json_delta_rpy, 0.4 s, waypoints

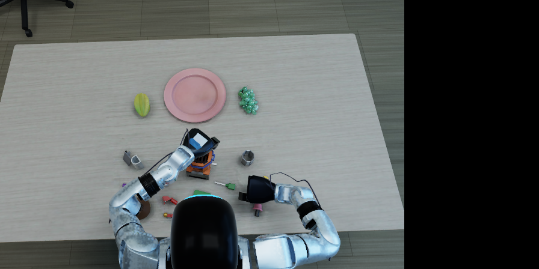R 195 -168 37, -13 -2 -99, -8 100 -1, 21, tips -51 68 119, -49 96 126, -62 41 42. L 309 4 129, -2 1 -100, 55 -84 -1, 84, tips 12 36 133, 15 133 131, 45 43 58. Camera -10 0 1082, 38 0 -92, -4 -100 -1

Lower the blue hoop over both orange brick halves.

{"right": {"position": {"x": 0.1, "y": 0.1, "z": 0.1}, "grip": 0.29, "index": {"index_x": 0.1, "index_y": -0.4, "index_z": -0.1}}, "left": {"position": {"x": 0.2, "y": 0.0, "z": -2.0}, "rotation": {"roll": 0.6, "pitch": -0.1, "yaw": 0.0}, "grip": 1.00, "thumb": {"thumb_x": 0.2, "thumb_y": -1.3, "thumb_z": -0.2}, "index": {"index_x": 0.1, "index_y": 0.4, "index_z": -0.1}}}
